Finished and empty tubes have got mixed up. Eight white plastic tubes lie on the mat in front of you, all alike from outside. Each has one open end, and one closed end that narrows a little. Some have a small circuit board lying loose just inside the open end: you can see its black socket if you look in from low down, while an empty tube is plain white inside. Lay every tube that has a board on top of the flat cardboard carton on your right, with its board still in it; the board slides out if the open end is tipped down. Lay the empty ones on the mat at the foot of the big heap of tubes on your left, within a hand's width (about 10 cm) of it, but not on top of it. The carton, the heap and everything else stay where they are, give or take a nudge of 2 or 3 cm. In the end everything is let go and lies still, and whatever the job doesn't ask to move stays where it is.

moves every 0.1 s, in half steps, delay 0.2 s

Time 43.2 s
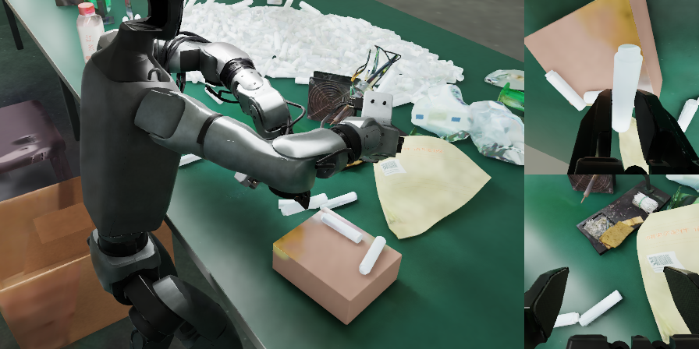C538 R546641446507558581598511484081e507602381 L516648408533591474468537587017e478606463

R494506472496496491500 L503536481496486504490
R495508470496496491500 L502538496497494501490
R492508471495496493500 L499536497
R496506482496498496500 L499528497
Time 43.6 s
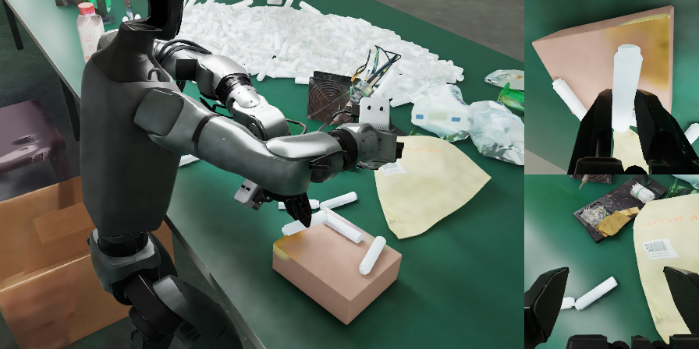C538 R545642440509560579599505485081e505601377 L516652401533591474457538582017e477608455

R496506491 L499524497
R497506496 L497516496499500502519
R498506495 L496510496499500502519
R500506496 L496506496499502502514
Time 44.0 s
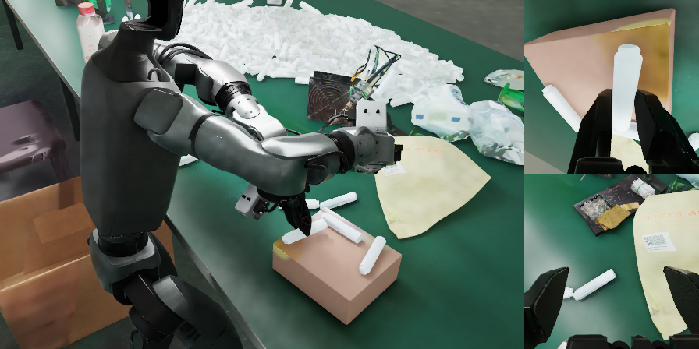C538 R544642438509561578599501487081e504599376 L516656402533591474457539581019e477611454

R500506496 L494506495
R500504496 L494504495
R499504497 L494504495
L496504496
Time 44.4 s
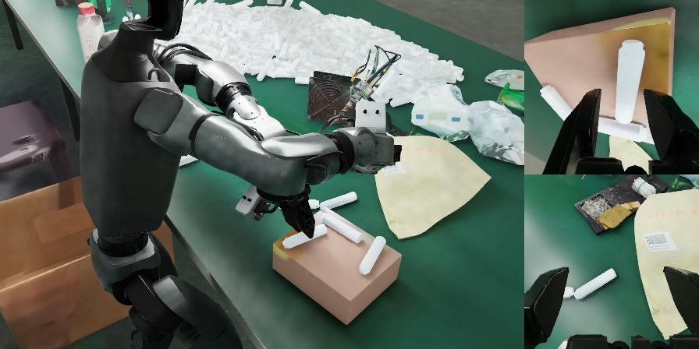C538 R544642438509562578599502487081e504599375 L516657402533591475456539581035e477611454

L497502496
hold
L497486505
L496470509
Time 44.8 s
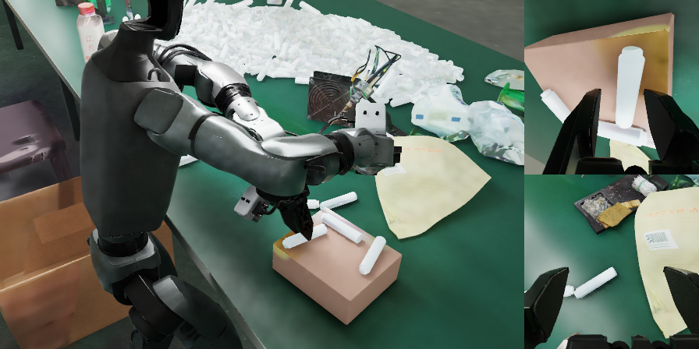C538 R544643438509562578599502487081e504599375 L515657401532591474457539581035e477611454

L495444506
L496424500
L481448524503504504507
L468480551507510508507
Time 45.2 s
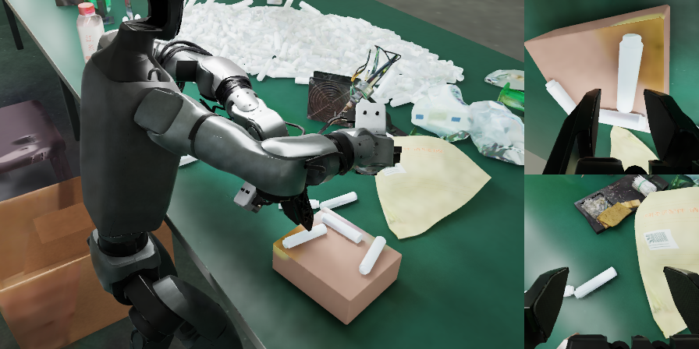C538 R544643438509562578599502487081e504599375 L516652403534591475457538582035e478609457

L456502565511514510500
L461506541510514507500
R501508503497508501461 L459510542510512507500
R500516504496518500461 L458512553509510509500
